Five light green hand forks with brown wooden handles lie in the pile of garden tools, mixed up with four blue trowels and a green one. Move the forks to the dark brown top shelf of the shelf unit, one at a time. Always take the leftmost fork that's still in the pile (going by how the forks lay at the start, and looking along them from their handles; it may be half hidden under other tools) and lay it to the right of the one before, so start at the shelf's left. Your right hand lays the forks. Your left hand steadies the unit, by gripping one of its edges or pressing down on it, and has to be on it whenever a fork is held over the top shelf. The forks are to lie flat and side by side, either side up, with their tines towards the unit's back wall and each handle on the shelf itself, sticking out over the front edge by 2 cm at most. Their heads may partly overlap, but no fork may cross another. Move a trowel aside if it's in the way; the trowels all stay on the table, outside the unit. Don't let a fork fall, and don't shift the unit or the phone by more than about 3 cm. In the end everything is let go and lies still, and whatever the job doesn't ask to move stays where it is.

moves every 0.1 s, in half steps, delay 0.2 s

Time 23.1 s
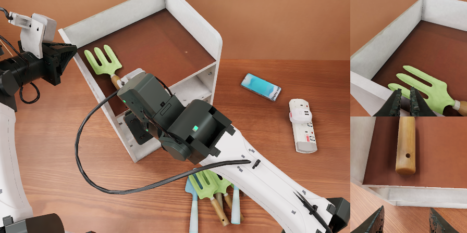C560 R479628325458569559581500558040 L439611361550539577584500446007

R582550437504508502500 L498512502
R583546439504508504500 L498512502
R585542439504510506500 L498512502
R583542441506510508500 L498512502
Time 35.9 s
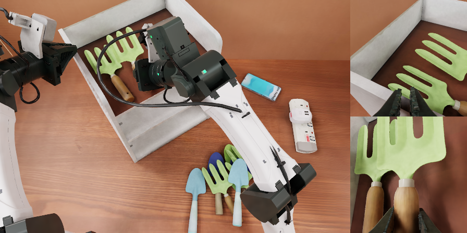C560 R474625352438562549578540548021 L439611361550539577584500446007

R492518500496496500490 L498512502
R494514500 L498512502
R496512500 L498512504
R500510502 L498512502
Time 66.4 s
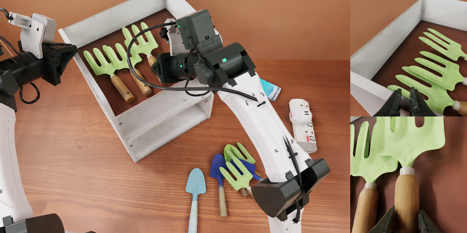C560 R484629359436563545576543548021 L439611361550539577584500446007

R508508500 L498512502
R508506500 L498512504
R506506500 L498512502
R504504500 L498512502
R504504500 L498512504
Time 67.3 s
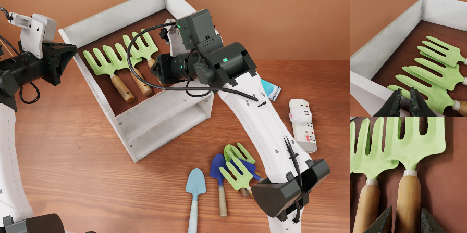C560 R484628358436563544576543549029 L439611361550539577584500446007

R500492506502502500507 L498512504
R500486508502504502500 L498512504
R499472510506504504500 L498512502
R497458510510506507500 L498512502
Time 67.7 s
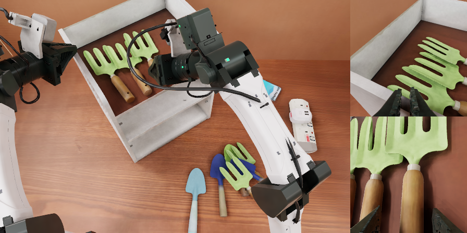C560 R485628356437565543577542548046 L439611361550539577584500446007

R498444504515506511500 L498512502
R504436496515506513500 L498512502
R524432463509502510500 L498512502
R546432427500498504500 L498512502
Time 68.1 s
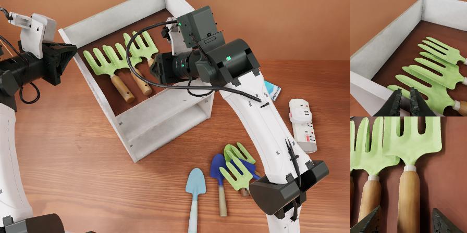C560 R486627357439565545578541547046 L439611361550539577584500446007

R564442398504494500500 L498512504
R570456392514494499500 L498512504
R576492403518492497500 L498512502
R581520419518492495500 L498512502
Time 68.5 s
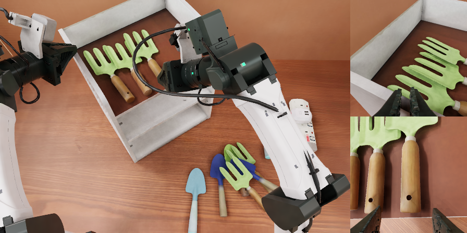C560 R493625345441569542580540546046 L439611361550539577584500446007

R582548435515492491500 L498512504
R579560441515492489500 L498512502
R577560443515490491500 L498512502
R577556443517490491500 L498512502
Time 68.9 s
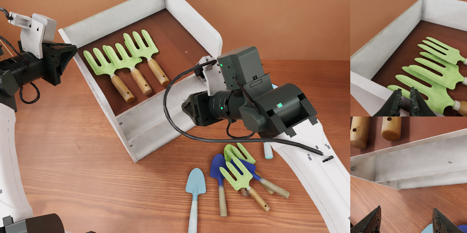C560 R508632331445571543581533549046 L439611361550539577584500446007

R575554443520488493500 L498512502
R571554442518486493500 L498512504
R569556442518484493500 L498512504
R567558444518484493500 L498512502
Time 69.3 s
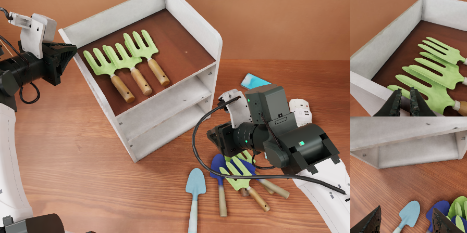C560 R523647320451575544583524550046 L439611361550539577584500446007

R565560444518482493500 L498512502
R563560446520482493500 L498512502
R561562446520480493500 L498512502
R561564444518480493500 L498512504
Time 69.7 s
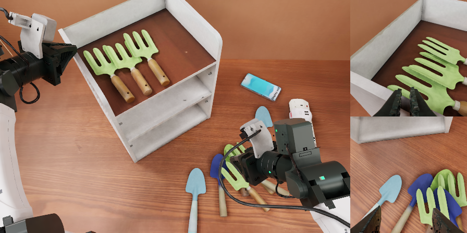C560 R538660309456578545584517552046 L439611361550539577584500446007

R561564444518478493500 L498512502
R559566446519476491500 L498512502
R557564449521472491500 L498512502
R555564451523470489500 L498512504
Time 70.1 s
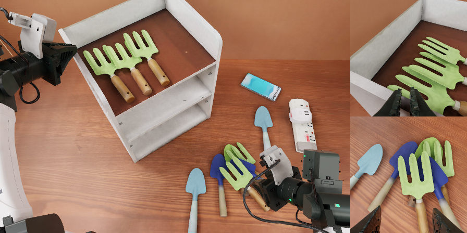C560 R553675298461580546584511552046 L439611361550539577584500446007

R529534476528470492500 L498512504
R502506498528470494500 L498512502
R489488513524476499500 L498512504
R489488513516486503500 L498512504
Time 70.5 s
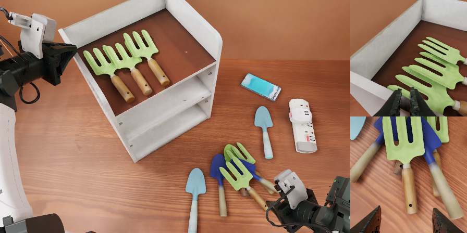C560 R563685289464581546582505557046 L439611361550539577584500446007

R491490513512492505500 L498512502
R491490511510496505500 L498512504
R492492508508498506500 L498512504
R496494506506500504500 L498512502
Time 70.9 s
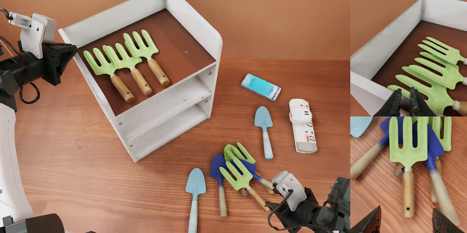C560 R562685290461579547577500563046 L439611361550539577584500446007

R500496506 L498512502
R500498504 L498512502
L498512502
L498512504
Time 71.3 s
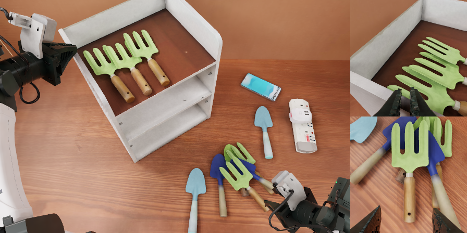C560 R561684291459577549577500564046 L439611361550539577584500446007

L498512502
L498512502
R495520510504500504493 L498512504
R489538519508500508493 L498512504
R479562521509500515492 L498512502
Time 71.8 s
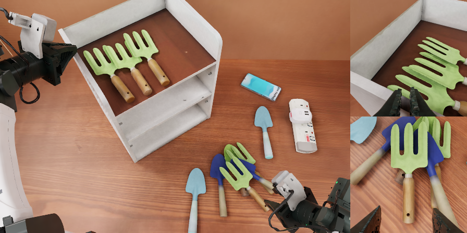C560 R561684291460576551577498564045 L439611361550539577584500446007

R471576522509500519495 L498512502
R473576510501500520500 L498512504
R478570495493502516500 L498512504
R486542493493502512500 L498512502
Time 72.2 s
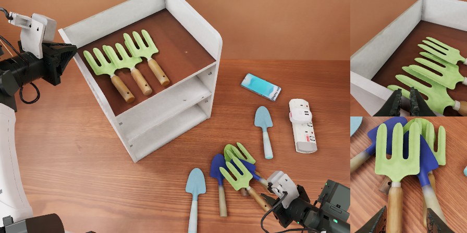C560 R561695297458570558577493564036 L439611361550539577584500446007

R490518493494500508500 L498512502
R492504496496500506500 L498512504
R496500498 L498512502
L498512502
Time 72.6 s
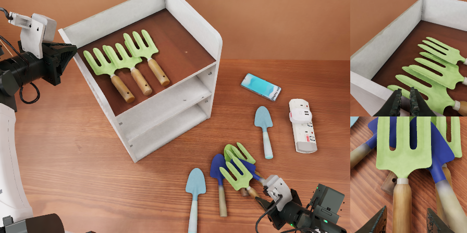C560 R559702296455569557577498564035 L439611361550539577584500446007

L498512502
L498512502
L498512504
L498512502
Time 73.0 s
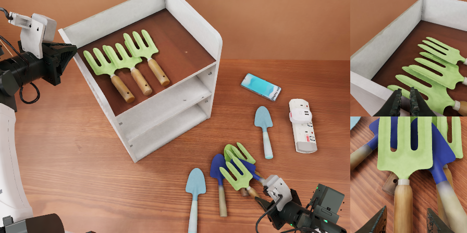C560 R559702296454568557577499564035 L439611361550539577584500446007

L498512502
R496512498 L498512502
R494522496 L498512502
R494532496 L498512504
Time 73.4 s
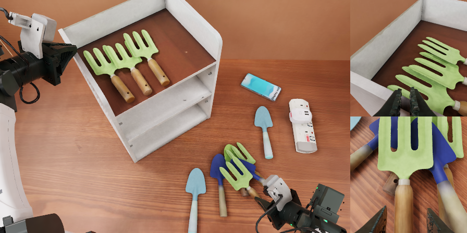C560 R558702296454568557577500563035 L439611361550539577584500446007

R496534496 L498512502
R498532496 L498512502
R498528496 L498512502
R500520496 L498512504
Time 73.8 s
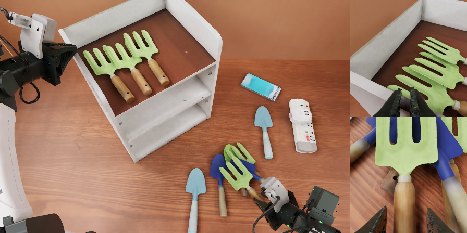C560 R558707296454568557577500563035 L439611361550539577584500446007

R500514498 L498512504
R500508500 L498512502
R502504500 L498512502
R502502500502498496464 L498512502
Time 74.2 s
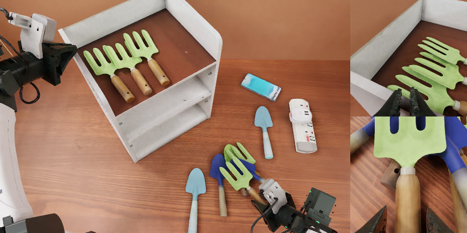C560 R557710295453568556577502563035 L439611361550539577584500446007

R502502502502498496464 L498512504
R502500502502498496481 L498512504
R502500502502498496480 L498512502
R502500502502498496480 L498512502
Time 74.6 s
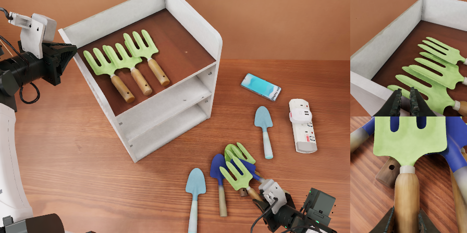C560 R557711295453568555577502563020 L439611361550539577584500446007

R502486500 L498512504
R502472500 L498512504
R504442506 L498512502
R511416519508500494490 L498512504
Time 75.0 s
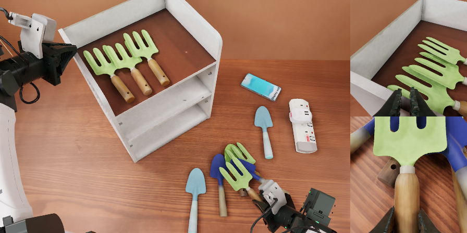C560 R557710294452569554577504563020 L439611361550539577584500446007

R516394527512500493490 L498512502
R516390525512500493490 L498512502
R513422521510500493490 L498512502
R511452519512500493490 L498512504
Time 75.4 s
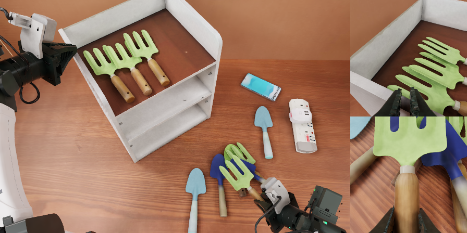C560 R556700293452570553577505564020 L439611361550539577584500446007

R507476512506500496490 L498512504
R507480510 L498512502
R507482510 L498512502
R507482510 L498512502
